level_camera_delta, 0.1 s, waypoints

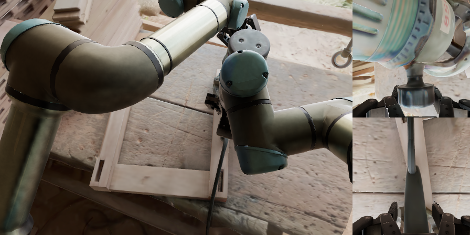R 101 619 384, 6 94 35, -95 -6 32, 57. L 185 623 623, 57 73 -38, -66 68 31, 53. Camera 768, -7 85 52, 100 8 0

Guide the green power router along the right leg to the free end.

R501510503500499499498 L500500500500499499460
